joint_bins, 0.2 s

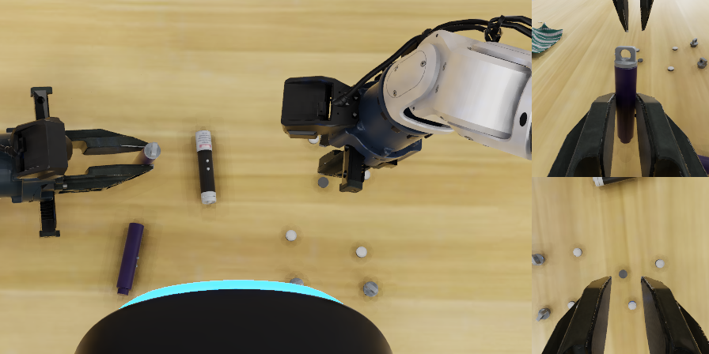R joints -76 -54 92 -9 60 40 29, 261 -55 66, 1 38 -92, 100 -8 -2, 20. L joints -19 48 -44 30 -38 -33 -63, 255 93 69, 16 -95 -26, -98 -13 -15, 12. Camera 0 1 842, 30 -1 -95, 1 -100 1

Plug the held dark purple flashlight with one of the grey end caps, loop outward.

141 118 136 138 111 105 135 59 119 139 124 120 141 132 126 0
